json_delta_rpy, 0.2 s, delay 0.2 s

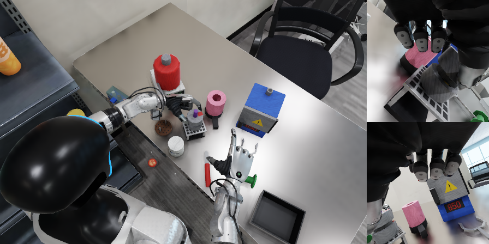R 262 -228 138, 57 65 -51, -82 41 -39, 82, tips -3 -51 139, -6 -163 131, 15 -88 86, 26 -92 78, 38 -100 70. L 361 -109 96, -48 -74 -48, 84 -54 -1, 48, tips 1 73 132, 2 140 132, 11 95 81, 26 99 78, 41 102 69. Camera 1 -184 781, 43 13 -89, 28 -96 0

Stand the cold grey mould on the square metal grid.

{"right": {"grip": 0.96}, "left": {"position": {"x": 0.4, "y": 0.1, "z": -0.3}, "rotation": {"roll": -0.4, "pitch": 0.0, "yaw": 0.1}, "grip": 0.83, "thumb": {"thumb_x": -0.9, "thumb_y": -2.2, "thumb_z": 0.1}, "index": {"index_x": -1.5, "index_y": 4.3, "index_z": -0.1}}}
